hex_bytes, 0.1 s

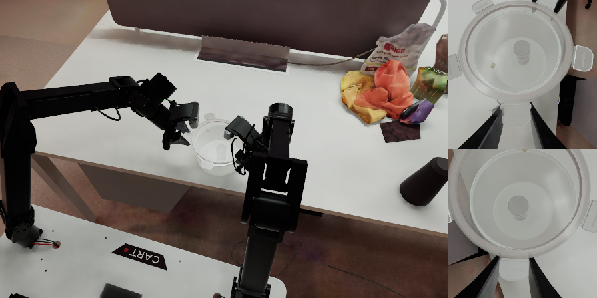R 55 747 513, -43 86 28, 62 5 78, 34. L -112 728 573, 55 84 1, -3 3 -100, 34. Camera 832, 0 81 59, 100 0 0

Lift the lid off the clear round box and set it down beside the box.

80B7FF7EB7F97F97FFFFF8097FD7F880381B7F8FFF
